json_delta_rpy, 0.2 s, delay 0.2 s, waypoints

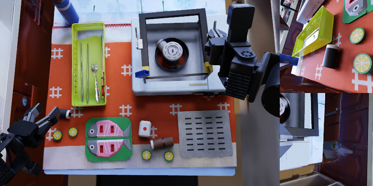R 517 -184 211, 74 3 -68, 5 -100 1, 5. L 312 311 125, 77 -33 -55, 19 94 -29, 60. Camera 230 11 843, 19 2 -98, 1 -100 -2

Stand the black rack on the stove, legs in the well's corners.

{"right": {"position": {"x": 2.8, "y": -5.6, "z": 6.7}, "rotation": {"roll": 0.5, "pitch": -0.8, "yaw": -0.1}, "grip": 0.00}, "left": {"position": {"x": 0.0, "y": 0.8, "z": -0.2}, "rotation": {"roll": 0.1, "pitch": 0.0, "yaw": -0.1}}}
